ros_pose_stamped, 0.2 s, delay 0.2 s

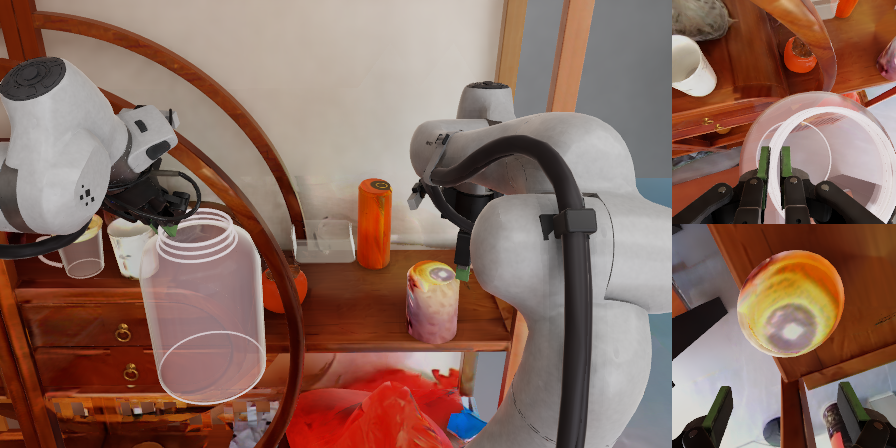R 498 -332 151, 0 0 -100, 94 -34 0, 86. L 323 160 336, 56 -17 -81, -22 -97 5, 8. Camera -520 -84 802, 88 -1 -48, -1 -100 0
right_pose: {position: {x: 0.4977, y: -0.3325, z: 0.1511}, orientation: {x: -0.819, y: -0.574, z: -0.003, w: 0.000}}
right_gripper: {position: 0.0856}
left_pose: {position: {x: 0.3233, y: 0.1598, z: 0.3355}, orientation: {x: 0.947, y: -0.099, z: 0.300, w: 0.056}}
left_gripper: {position: 0.0079}

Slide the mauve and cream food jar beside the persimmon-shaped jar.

right_pose: {position: {x: 0.5044, y: -0.3314, z: 0.0872}, orientation: {x: -0.814, y: -0.580, z: -0.004, w: 0.000}}
right_gripper: {position: 0.0854}
left_pose: {position: {x: 0.3233, y: 0.1597, z: 0.3354}, orientation: {x: 0.947, y: -0.099, z: 0.300, w: 0.056}}
left_gripper: {position: 0.0000}
